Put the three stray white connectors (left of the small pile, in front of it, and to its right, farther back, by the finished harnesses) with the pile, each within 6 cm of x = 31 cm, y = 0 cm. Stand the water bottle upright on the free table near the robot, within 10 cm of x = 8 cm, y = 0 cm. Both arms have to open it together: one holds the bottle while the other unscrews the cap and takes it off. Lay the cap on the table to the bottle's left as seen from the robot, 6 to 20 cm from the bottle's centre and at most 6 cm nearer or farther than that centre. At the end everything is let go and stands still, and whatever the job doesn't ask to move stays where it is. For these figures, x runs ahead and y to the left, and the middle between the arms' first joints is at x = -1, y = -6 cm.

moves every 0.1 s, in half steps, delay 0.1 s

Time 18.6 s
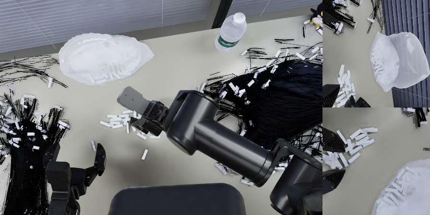C580 R486798295463590522551501586036e574712242 L449778275504558581600498496105e443691153

hold
hold
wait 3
R507474505506508503500
R515448510509514507500
R551434528514522514509 L502506500494498499495e473500507
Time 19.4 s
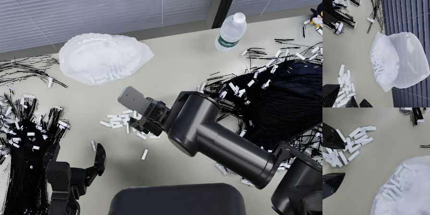C580 R487794296462589526554499584044e576712240 L449778275504558581600498496105e443691153

R585432547520528517509 L502512500486494498495e469504510
R610442556522532517518 L510516503478492497483
R610446556522530517514 L514522504470488496485
R618456559520532517520 L515526508464484496474
R618460559520532517514 L515526512462482495480e512554562
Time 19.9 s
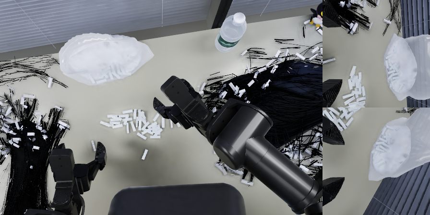C580 R509778310460576551574494567063e594709224 L449785273498575566600497506089e442695158

R623472562522532517519 L512526516463480493473e514560578
R625480562522532517514 L512528516460484495481
R630496558520532515519 L508528515462484495475
R630502560520532515514 L506526517466482496483
R612506554516528514516 L503522510472484497482e528530582
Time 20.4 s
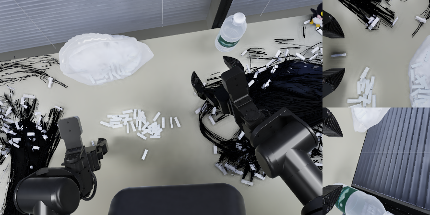C580 R539770327467556576590496542089e603704211 L453794273494594533597499523053e451709177

R597506546513524512511 L505516511480488496489e508520565
R567502532509516509509 L496514503486494500491
R544502520505510505505 L501508504492496499495
R519502508504504502500 L501504504
R506500503 Le489502505
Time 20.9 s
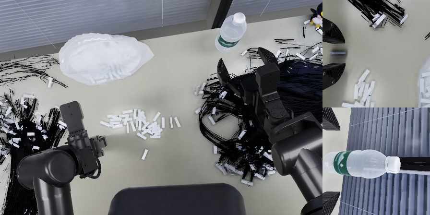C580 R557771336475546585596500528105e602704208 L454797274493598519596501530037e456713190

Le490500501
hold
hold
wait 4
L502504496500500500491
L503510494500500500491
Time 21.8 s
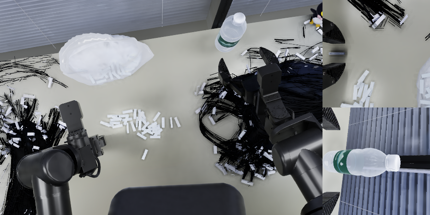C580 R558771336475545585596500528105e602704208 L453798274493598519595501530035e454713191

L503512492498500500493
L501512492e468498496
L500512498e458498497
L496514498
L500510498
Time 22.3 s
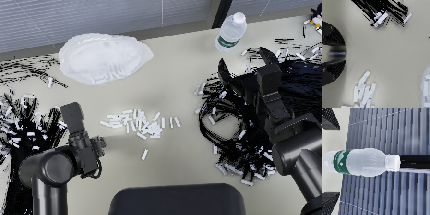C580 R558771336475545585596500528105e602704208 L454800273493598518595501530027e449713190

L500508498
L498508500e464496500
L500508500e456496501
L496508498
L500500500
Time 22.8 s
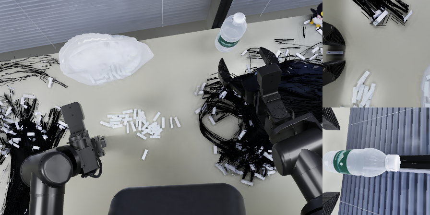C580 R558771336475545585596500528105e602704208 L454802274494598519595500530027e444712190

L500500500
hold
hold
L500500500502500500472
L500500500502500500472
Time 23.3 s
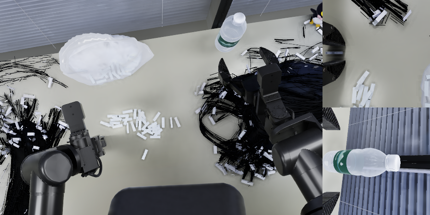C580 R558771336475545585596500528105e602704208 L454802274493598519595501530023e443712191

L502502496500500500482
hold
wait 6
L505482505504510499497
L513462510508522499497
L532458532514538500497
